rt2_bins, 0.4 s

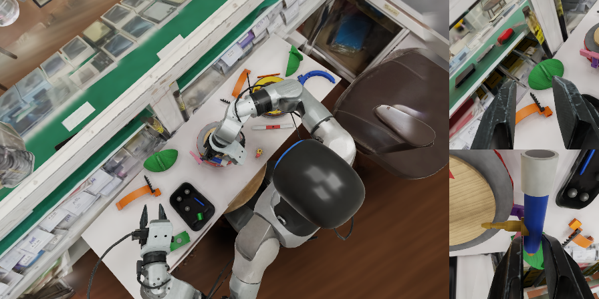R 249 72 115, 9 40 -91, -41 85 33, 13. L 213 271 248, 80 -48 -37, -60 -69 -40, 27. Camera 82 155 919, 18 -16 -97, -67 -74 0

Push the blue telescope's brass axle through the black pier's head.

0 181 108 165 161 167 64 255 153 77 119 176 72 78 173
